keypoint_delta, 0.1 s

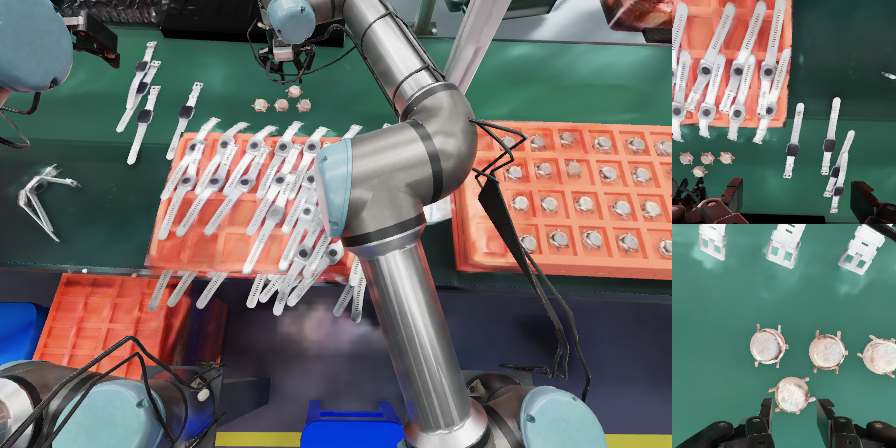R -120 682 708, 2 100 4, -100 2 -7, 40. L -383 385 437, -3 93 37, -100 -4 2, 88. Camera 737, 0 92 39, 100 1 0

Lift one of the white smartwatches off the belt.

R500500500 L471572589495505485504507481
